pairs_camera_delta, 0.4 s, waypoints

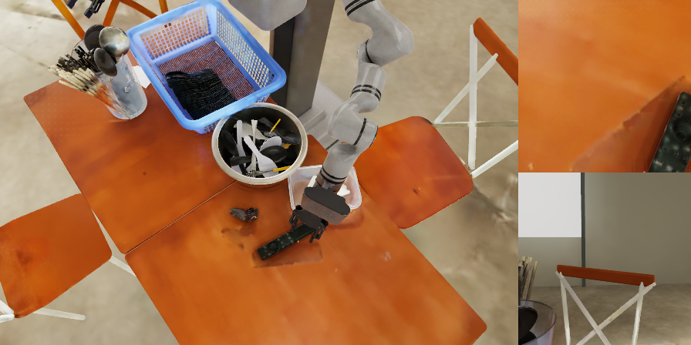R -531 -488 1026, -53 84 -13, -84 -49 23, 66. L 114 152 893, -22 72 66, -84 -48 24, 49. Camera 916, 0 -45 -89

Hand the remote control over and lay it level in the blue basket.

L: position x=-20 y=-8 z=-7 rotation rx=-0.4 ry=+2.8 rz=+6.4 grip=+16
